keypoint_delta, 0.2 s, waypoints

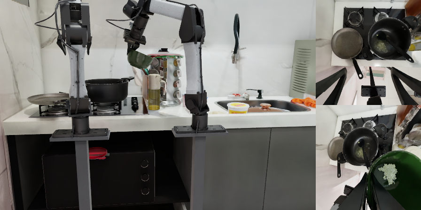R -136 22 1259, -38 83 41, 92 28 27, 9. L -368 20 1210, -7 88 46, 99 0 15, 98. Camera 323, 0 21 98, 100 0 0

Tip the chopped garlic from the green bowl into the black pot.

R470502515489497490472498481
